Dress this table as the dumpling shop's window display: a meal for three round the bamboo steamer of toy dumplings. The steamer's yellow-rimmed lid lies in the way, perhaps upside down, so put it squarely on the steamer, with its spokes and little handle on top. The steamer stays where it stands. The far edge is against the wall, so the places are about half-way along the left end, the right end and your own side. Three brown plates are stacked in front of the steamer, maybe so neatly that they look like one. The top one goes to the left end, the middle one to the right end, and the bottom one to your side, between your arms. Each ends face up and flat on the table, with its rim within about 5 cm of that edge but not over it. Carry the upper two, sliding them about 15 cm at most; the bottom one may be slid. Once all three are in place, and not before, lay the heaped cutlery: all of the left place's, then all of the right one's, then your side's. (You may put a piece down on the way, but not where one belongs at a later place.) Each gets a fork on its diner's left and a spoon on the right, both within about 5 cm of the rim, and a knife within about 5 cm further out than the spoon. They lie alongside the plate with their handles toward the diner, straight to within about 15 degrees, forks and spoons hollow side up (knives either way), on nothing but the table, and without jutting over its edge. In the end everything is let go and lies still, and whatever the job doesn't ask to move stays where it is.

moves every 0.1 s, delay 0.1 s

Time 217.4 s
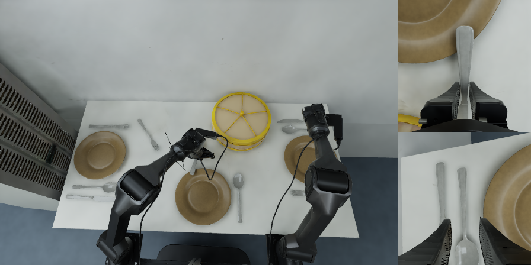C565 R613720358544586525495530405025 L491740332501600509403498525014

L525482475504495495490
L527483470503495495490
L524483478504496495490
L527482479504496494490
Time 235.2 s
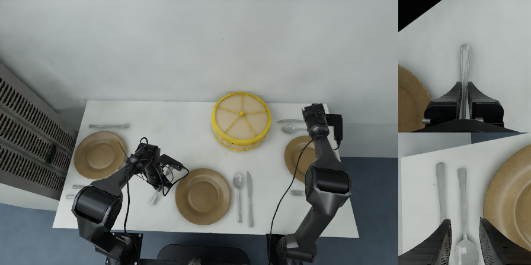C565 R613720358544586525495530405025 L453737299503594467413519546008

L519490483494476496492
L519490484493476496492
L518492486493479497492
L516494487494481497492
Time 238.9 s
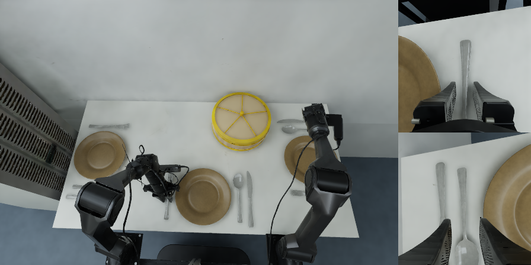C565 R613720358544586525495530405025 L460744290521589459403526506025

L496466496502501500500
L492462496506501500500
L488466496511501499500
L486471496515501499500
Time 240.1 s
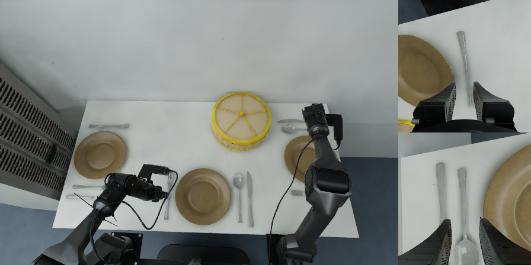C565 R613720358544586525495530405025 L454721290527596507406525524025

L497502500
L498503500
L498503500
L498503500
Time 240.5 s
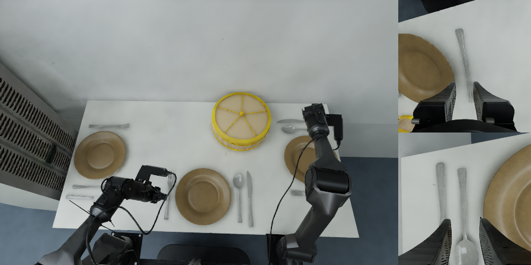C565 R613720358544586525495530405025 L454721290527596509406525525025

L498503500
L499502500
hold
hold
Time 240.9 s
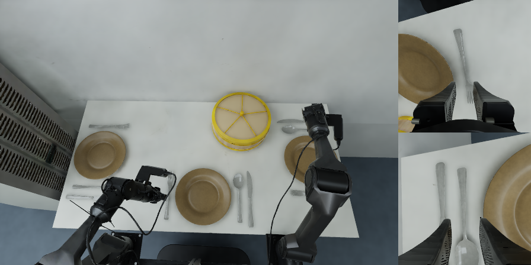C565 R613720358544586525495530405025 L454722290527596509406524525025

hold
hold
hold
hold
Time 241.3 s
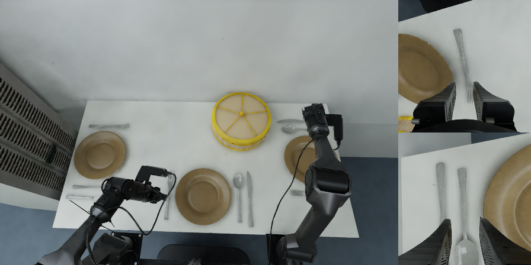C565 R613720358544586525495530405025 L454722290527596509406524525025

hold
hold
hold
hold
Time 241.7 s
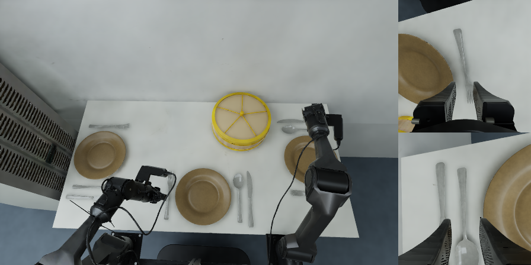C565 R613720358544586525495530405025 L454722290527596509406524525025

hold
hold
hold
hold
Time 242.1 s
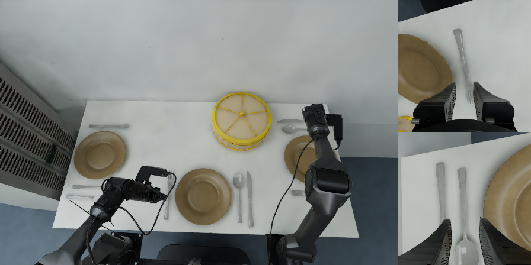C565 R613720358544586525495530405025 L454722290527596509406524525025

done
